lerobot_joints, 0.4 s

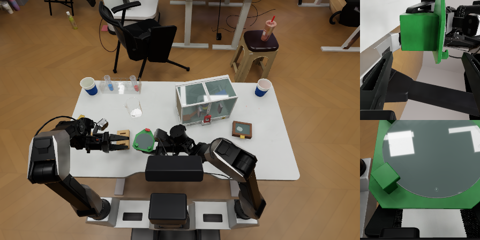R joints 54 118 -54 -44 29 -6, 231 116 128, 10 96 -26, 99 -13 -7, 49. L joints 8 101 -57 56 -75 10, 227 194 168, 12 -96 -26, 4 -26 97, 76. Camera -93 -26 896, 51 -1 -86, 0 -100 1
{"right_j1.pos": 53.5, "right_j2.pos": 118.0, "right_j3.pos": -53.9, "right_j4.pos": -43.7, "right_j5.pos": 29.1, "right_j6.pos": -5.5, "right_grip.pos": 52, "left_j1.pos": 8.0, "left_j2.pos": 100.8, "left_j3.pos": -56.6, "left_j4.pos": 56.3, "left_j5.pos": -75.2, "left_j6.pos": 10.5, "left_grip.pos": 81}

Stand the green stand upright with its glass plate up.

{"right_j1.pos": 52.5, "right_j2.pos": 125.4, "right_j3.pos": -63.2, "right_j4.pos": -25.9, "right_j5.pos": 33.2, "right_j6.pos": -21.3, "right_grip.pos": 38, "left_j1.pos": 6.3, "left_j2.pos": 95.0, "left_j3.pos": -61.4, "left_j4.pos": 55.4, "left_j5.pos": -59.3, "left_j6.pos": 15.9, "left_grip.pos": 65}
